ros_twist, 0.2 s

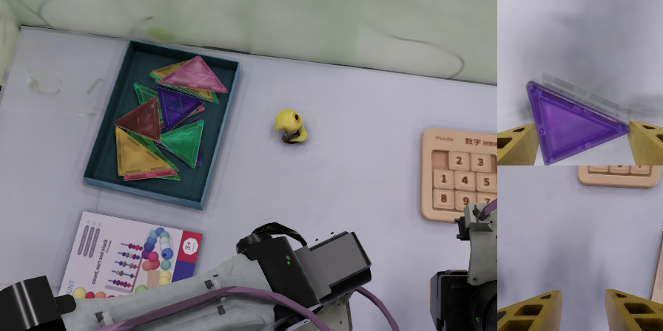R 191 -221 138, 34 2 -94, 9 -100 1, 30. L 152 -8 28, -1 2 -100, -98 -19 0, 61. Camera 56 -2 817, 35 4 -94, 11 -99 0

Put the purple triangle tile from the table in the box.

right_twist: {linear: {x: 0.000, y: 0.000, z: 0.000}, angular: {x: 0.00, y: 0.00, z: 0.00}}
right_gripper: {position: 0.030}
left_twist: {linear: {x: 0.110, y: 0.055, z: 0.083}, angular: {x: -0.02, y: -0.01, z: 0.00}}
left_gripper: {position: 0.054}
